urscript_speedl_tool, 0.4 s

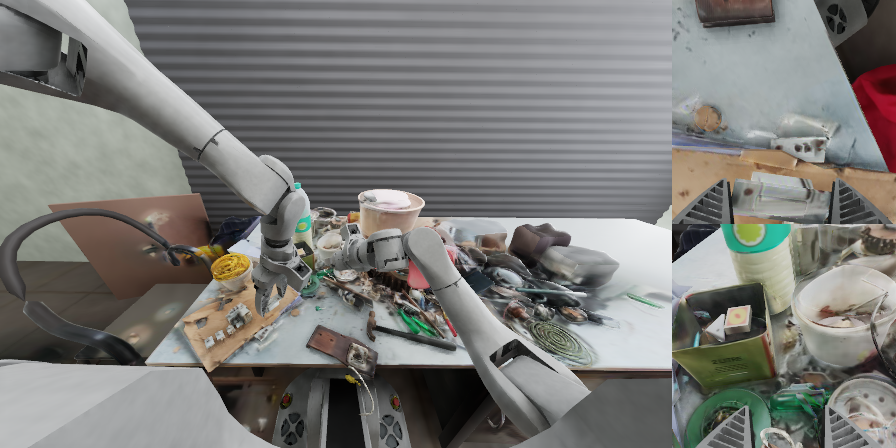R -7 446 564, -36 64 68, 92 11 39, 46. L -185 460 386, -23 97 10, -47 -2 -88, 68. Base. Camera 598, 0 46 89, 100 -1 0

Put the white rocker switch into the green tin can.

speedl(in_tool([-0.082, 0.073, -0.097, 0.09, 0.01, 0.02]), a=5) # right
rq_move(155) # right
speedl(in_tool([-0.060, -0.134, -0.002, 0.03, -0.04, 0.21]), a=5) # left
rq_move(124) # left
set_base([0.000, 0.000, 0.000])
